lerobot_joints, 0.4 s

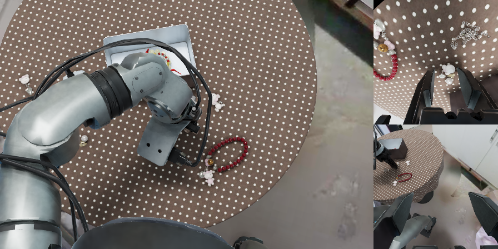R joints 20 -36 -72 -47 25 74 80, 156 -277 192, 75 35 -56, 36 -93 -10, 82. L joints -84 30 -84 31 45 -62 -48, 288 47 14, 6 -4 -100, 35 93 -2, 32. Camera 103 7 718, 25 4 -97, 16 -99 0
{"right_j1.pos": 20.2, "right_j2.pos": -35.7, "right_j3.pos": -72.4, "right_j4.pos": -47.4, "right_j5.pos": 25.1, "right_j6.pos": 74.2, "right_j7.pos": 80.1, "right_grip.pos": 100, "left_j1.pos": -84.3, "left_j2.pos": 30.1, "left_j3.pos": -83.9, "left_j4.pos": 31.1, "left_j5.pos": 45.5, "left_j6.pos": -61.7, "left_j7.pos": -47.6, "left_grip.pos": 40}

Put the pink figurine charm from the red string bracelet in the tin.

{"right_j1.pos": 20.2, "right_j2.pos": -35.7, "right_j3.pos": -72.4, "right_j4.pos": -47.4, "right_j5.pos": 25.1, "right_j6.pos": 74.2, "right_j7.pos": 80.1, "right_grip.pos": 100, "left_j1.pos": -84.3, "left_j2.pos": 30.1, "left_j3.pos": -84.3, "left_j4.pos": 31.0, "left_j5.pos": 45.5, "left_j6.pos": -61.5, "left_j7.pos": -48.0, "left_grip.pos": 35}
